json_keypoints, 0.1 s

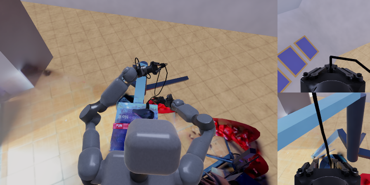R 711 -92 -112, 52 64 -57, 67 -72 -19, 34. L 704 -156 357, 48 -87 -10, -70 -32 -64, 5. Camera -108 -5 1193, 56 3 -83, 5 -100 0
{"right": {"points": [649.6, -167.9, -43.3, 693.4, -72.3, -107.0, 729.5, -111.0, -117.4]}, "left": {"points": [646.4, -51.8, 369.2, 695.6, -160.1, 349.3, 713.3, -152.1, 365.3]}}

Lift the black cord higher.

{"right": {"points": [651.0, -163.8, -45.6, 696.6, -69.0, -109.1, 731.6, -107.7, -119.5]}, "left": {"points": [646.4, -51.8, 369.3, 697.5, -159.3, 350.9, 711.5, -152.9, 363.7]}}
